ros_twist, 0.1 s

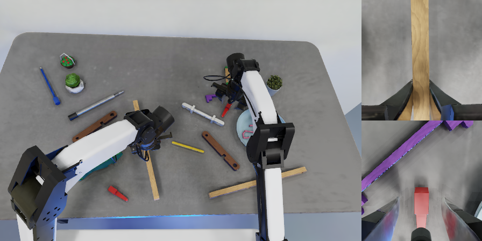R 526 -254 27, 11 -5 -99, -51 -86 -1, 46. L 331 55 62, 24 6 -97, 26 -97 0, 16. Camera 3 -1 842, 48 -7 -88, -1 -100 8

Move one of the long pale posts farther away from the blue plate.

right_twist: {linear: {x: -0.021, y: 0.002, z: 0.106}, angular: {x: 0.03, y: 0.00, z: -0.03}}
right_gripper: {position: 0.046}
left_twist: {linear: {x: -0.029, y: 0.166, z: 0.128}, angular: {x: 0.00, y: 0.01, z: 0.27}}
left_gripper: {position: 0.000}
